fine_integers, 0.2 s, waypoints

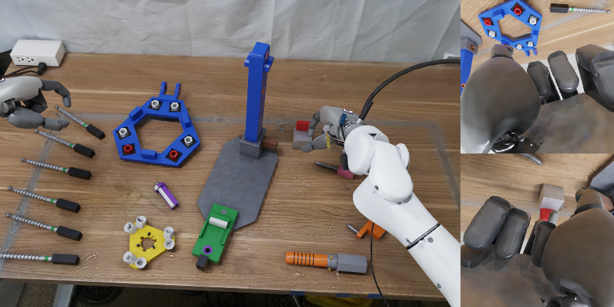R 637 -149 91, 12 33 -94, -94 35 0, 38, tips -33 -142 236, -29 -190 237, -7 -141 131, 15 -145 126, 32 -144 124. L 571 374 225, 22 -41 -89, 97 20 15, 35, tips -49 139 238, -49 183 238, -18 134 146, 1 139 144, 16 150 121. Camera 2 10 853, 61 3 -79, 5 -100 1
63750,-14860,9093,-16213,23263,2908,3808,-3258,-14225,23564,-2913,-19019,23731,-672,-14069,13138,1522,-14520,12633,3173,-14414,12430,57105,37417,22461,17328,20480,-2444,3483,-4899,13937,23788,-4879,18282,23842,-1754,13445,14597,130,13852,14352,1614,14962,12143

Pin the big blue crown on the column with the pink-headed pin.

61883,-21600,8595,-15618,23280,3148,4038,-3249,-14243,23560,-2905,-18995,23726,-672,-14069,13138,1521,-14522,12631,3175,-14408,12437,58974,32404,17936,19029,20003,-2208,3449,-4899,13937,23789,-4879,18283,23842,-1754,13445,14597,130,13852,14352,1615,14961,12144
